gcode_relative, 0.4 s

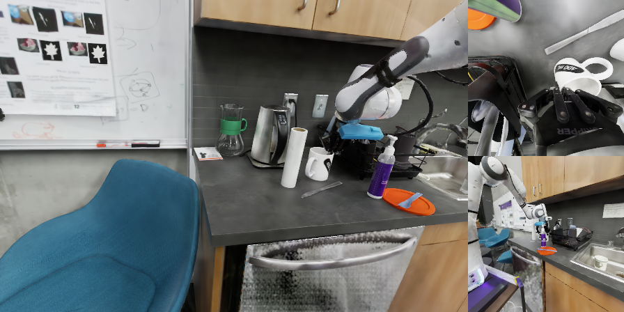R 606 -237 85, 23 -11 -97, 44 90 1, 8. Camera 105 572 410, 75 -54 -38, -55 -83 8

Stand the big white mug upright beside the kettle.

G91 G1 X-0.1 Y-0.5 Z0.3 A0.0 B0.0 C0.0 S0.0
